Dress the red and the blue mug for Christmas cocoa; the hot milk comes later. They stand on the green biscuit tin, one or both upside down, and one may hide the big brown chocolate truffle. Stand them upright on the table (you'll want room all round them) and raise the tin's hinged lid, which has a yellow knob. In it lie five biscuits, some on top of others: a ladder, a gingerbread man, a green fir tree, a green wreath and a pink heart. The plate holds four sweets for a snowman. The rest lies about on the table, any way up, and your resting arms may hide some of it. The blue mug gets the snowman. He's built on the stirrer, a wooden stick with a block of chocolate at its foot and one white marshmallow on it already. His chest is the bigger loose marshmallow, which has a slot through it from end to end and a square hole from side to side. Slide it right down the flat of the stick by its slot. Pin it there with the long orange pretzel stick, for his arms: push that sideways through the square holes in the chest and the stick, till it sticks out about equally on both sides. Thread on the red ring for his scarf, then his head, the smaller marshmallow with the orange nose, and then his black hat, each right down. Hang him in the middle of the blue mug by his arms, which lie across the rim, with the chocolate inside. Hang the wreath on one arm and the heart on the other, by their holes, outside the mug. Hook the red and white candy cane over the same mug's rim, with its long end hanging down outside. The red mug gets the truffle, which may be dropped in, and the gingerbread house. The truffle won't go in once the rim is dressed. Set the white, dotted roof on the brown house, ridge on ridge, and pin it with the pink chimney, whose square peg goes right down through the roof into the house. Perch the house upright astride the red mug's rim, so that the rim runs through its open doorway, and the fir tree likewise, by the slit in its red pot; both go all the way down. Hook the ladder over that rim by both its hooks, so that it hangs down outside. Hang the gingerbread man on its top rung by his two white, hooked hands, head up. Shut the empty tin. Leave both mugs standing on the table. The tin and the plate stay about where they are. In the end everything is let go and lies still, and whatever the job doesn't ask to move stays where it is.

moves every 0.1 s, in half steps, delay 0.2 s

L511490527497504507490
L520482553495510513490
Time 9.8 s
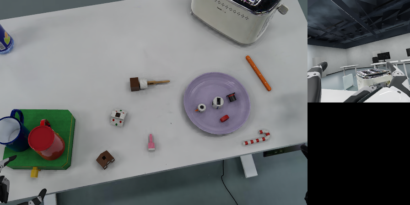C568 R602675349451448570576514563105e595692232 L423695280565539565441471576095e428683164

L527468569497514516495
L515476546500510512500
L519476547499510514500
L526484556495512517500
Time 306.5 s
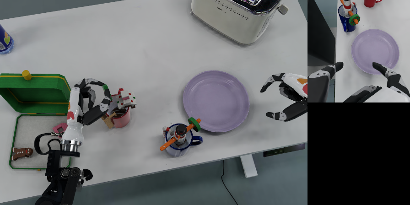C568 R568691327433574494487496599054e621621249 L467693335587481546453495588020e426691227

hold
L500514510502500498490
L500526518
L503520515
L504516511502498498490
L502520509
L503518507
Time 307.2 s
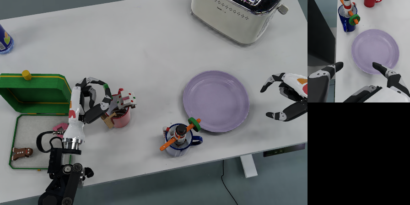C568 R568691327433574494487496599054e621621249 L467697338587480546452493588020e428691230

L502512502
L500512500
L500512500
L502508502
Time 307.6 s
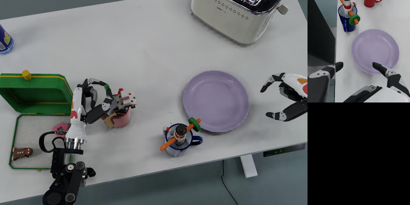C568 R568691327433574494487496599054e621621249 L467700339587480546452493587020e431691232

L500510502
L500510500
L500510500
L502508500
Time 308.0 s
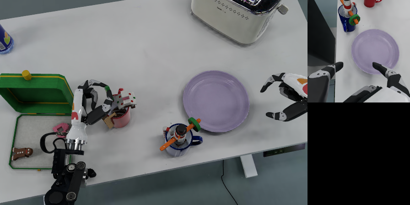C568 R568691327433574494487496599054e621621249 L467702339587480546452493587020e433691232

L502506502
hold
hold
L500502500498500498521
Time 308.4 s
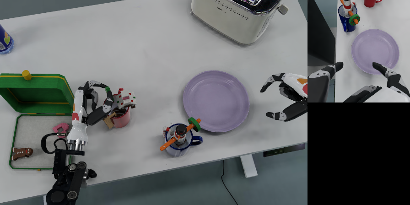C568 R568691327433574494487496599054e621621249 L467704339586480546452492587020e434691233

L500502500498500498521
L498502500500500500517
L500502498500500500505
L500500500
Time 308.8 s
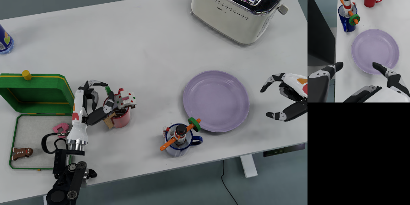C568 R568691327433574494487496599054e621621249 L467704339586479546452493587029e434691233

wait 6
L496482497500500500507
L493464497500500500507
L492442480500502508506
L494432466499506518500
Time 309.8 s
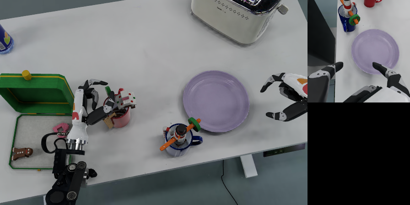C568 R568691327433574494487496599054e621621249 L467702339586479546452494587032e432691232

L494448446499512528500
L492470435497514536500
L484490434496514540500
L479494439496512540500
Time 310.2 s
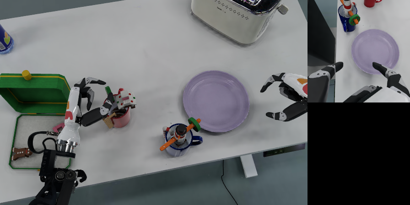C568 R568691327433574494487496599054e621621249 L468690331591492541459489590034e419688225

L474506446494512540505
L471510451493512537505
L461518458492510539500
L459522459492510539500
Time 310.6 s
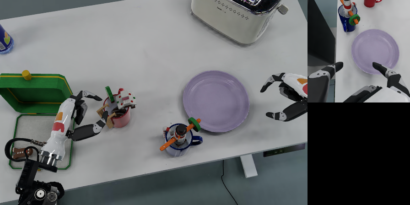C568 R568691327433574494487496599054e621621249 L465689320593518532471482594035e405679218

L450526464492508539500
L446526465492508539500
L439528470490506539500
L434530473490504539500
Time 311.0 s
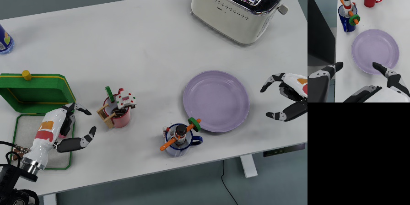C568 R568691327433574494487496599054e621621249 L457694312587544524483482597035e396669213

L454520483495502526500
L454520485493502523500
L445528481490504529500
L448522486493502525500
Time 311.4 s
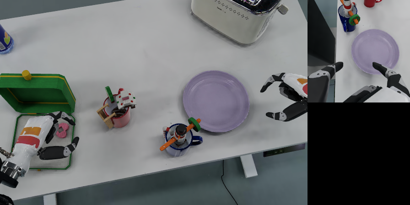C568 R568691327433574494487496599054e621621249 L447699308576563519489484598035e391660209

L445520487493500523500e492482486
L438526486493500527500e492482486
L438530486491500525500
L437530488491500525505
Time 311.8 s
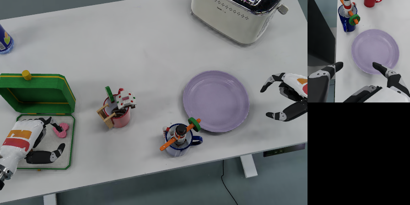C568 R568691327433574494487496599055e621621249 L436703305563576514494487599035e389655208

L434528491491500525505
L430530492491498525500
L456516495495498515500
L458518498495498513500
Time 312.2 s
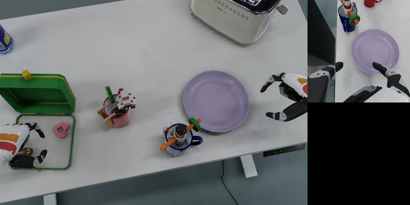C568 R568691327433574494487496599055e621621249 L424709303549587509495492600036e388652206

L447526500492500519500
L443528501492498519500
L456520504495498513500
L471524501496500509500
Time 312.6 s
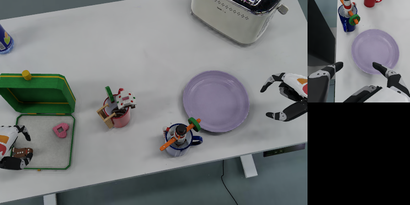C568 R568691327433574494487496599055e621621249 L413714303538592505495496600036e388651207

L480524500497500507500
L486522499497500506500
L488518500499500506500
L490516500
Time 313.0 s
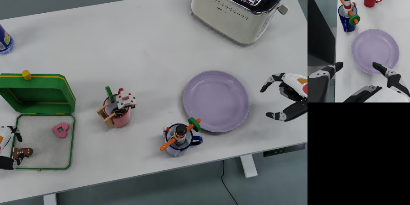C568 R568691327433574494487496599055e621621249 L407718303531595503494498600037e388652209

L492512500498500502500
L494512499
L494510499499500504500
L494512499
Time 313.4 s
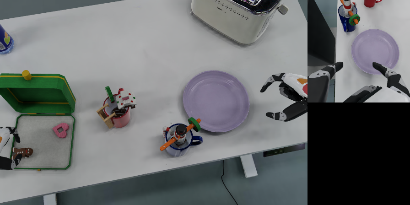C568 R568691327433574494487496599055e621621249 L405721303529596503494499600037e388653209

L494512499498500502500
L496510497
L500504498
hold
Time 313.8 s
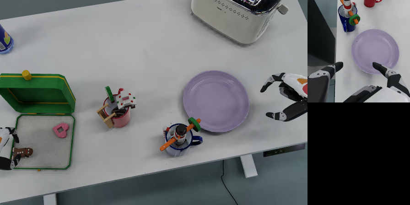C568 R568691327433574494487496599055e621621249 L403723303527596502493499600037e388653210

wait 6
L502514500
L502524500
L504528499500498502500
L504524499
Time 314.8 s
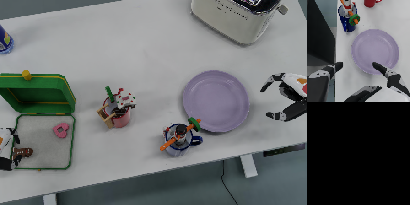C568 R568691327433574494487496599055e621621249 L404724303527596502494500600037e389654210

L504518499
L500510500
L500510500500500500493
L500512500500500500493
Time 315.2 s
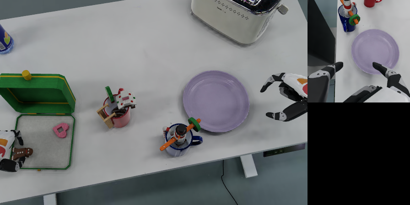C568 R568691327433574494487496599055e621621249 L405728303526596502493500600037e389657211

L502512500
L502512500
L500512500
L500508500500498500491
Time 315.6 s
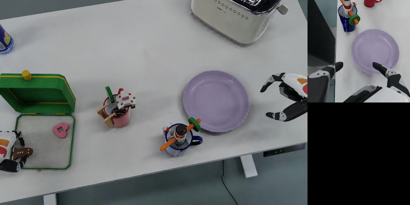C568 R568691327433574494487496599055e621621249 L405730303526596502494500600037e390658212

L500502500500498500491
L500500500500500500472
L498500500500500500475
L498500500500500500481
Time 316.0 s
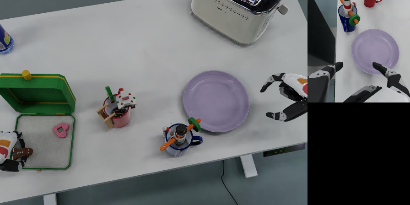C568 R568691327433574494487496599055e621621249 L405732303526596502493500600025e390658212

L498500500500500500481
L498500500500500500481
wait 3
L500478500
L500454500
L513438507506496491490
L523438509509492483490
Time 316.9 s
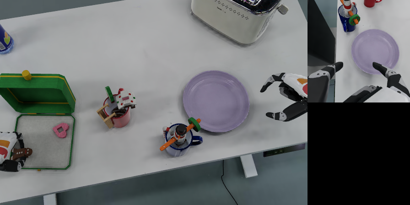C568 R568691327433574494487496599055e621621249 L405729303527596501493501600023e390657211

L535462509511488476490
L543484510512486472490
L549498508512486468490
L553498508512486468490
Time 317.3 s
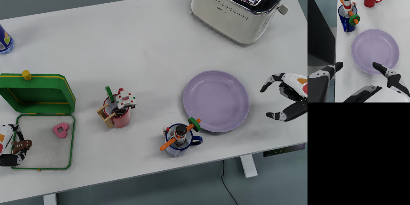C568 R568691327433574494487496599055e621621249 L410719305539592510486495599023e389655208

L553498508512486468490
L555498511512486468490
L553498510512486468490
L555496511513486466490
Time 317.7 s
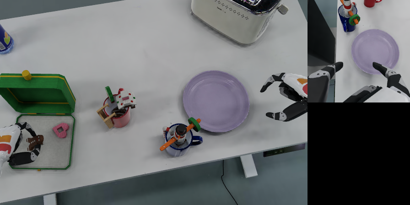C568 R568691327433574494487496599055e621621249 L419717308556579524474490596023e391661207

L555496511513486466490e529556489
L557496511513486466490e534558490
L558500507511486465490
L557496511513486466490
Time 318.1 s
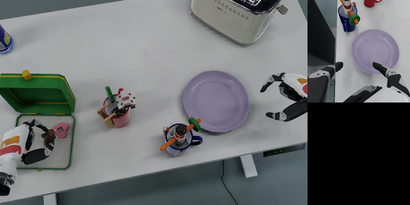C568 R568691327433574494487496599055e621621249 L428716311569562538461488591023e395670205

L557494513515486466490
L555496513513486466490
L555494513513486466490
L555492513513486466490
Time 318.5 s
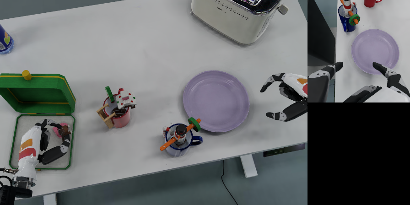C568 R568691327433574494487496599055e621621249 L438715313576541550449489585023e403680205

L553494512513486466490e577560491
L547496511512488472490e580554489
L544504505507492477490
L531502506505494485490
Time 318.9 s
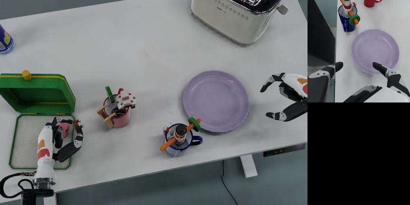C568 R568691327433574494487496599055e621621249 L447713316577520561439493579023e414690204

L521500508504496489490
L518502510503498493490e536516501
L515500509503498494490e535516501
L517502505501498494490
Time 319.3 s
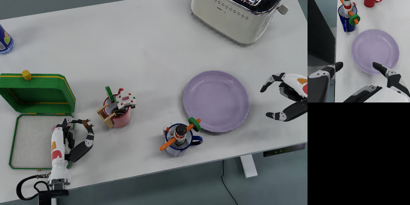C568 R568691327433574494487496599055e621621249 L452714317576510564436497577023e423695204

L513500505501498494490
L511500506
L511500506503498496490
L509498506
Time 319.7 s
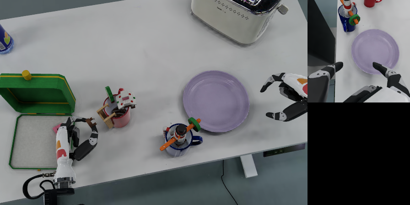C568 R568691327433574494487496599055e621621249 L455714318576507565435498576023e427697205

L506498503
L502496502
hold
hold
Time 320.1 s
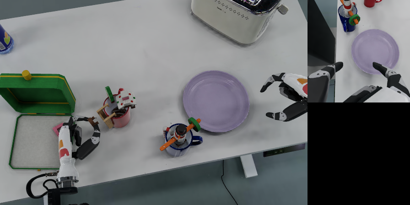C568 R568691327433574494487496599055e621621249 L456715319575506566434498575023e429697206

hold
L504498503
L507496505498500500490
L511498508
L514496511
L518498512
L518498514
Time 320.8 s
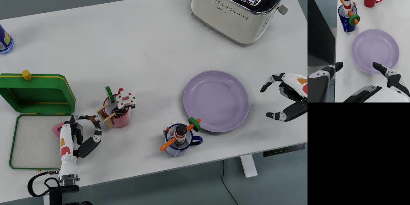C568 R568691327433574494487496599055e621621249 L457714320575506566434499575023e429697207

L511498508
L506498503
hold
L502506500
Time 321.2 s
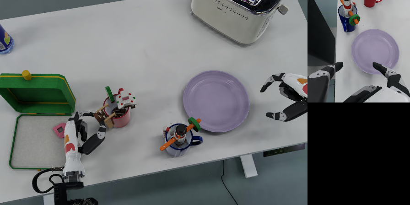C568 R568691327433574494487496599055e621621249 L460714322575506566434499575023e431698209

L502510500
L502508500
L502508500
L502510500
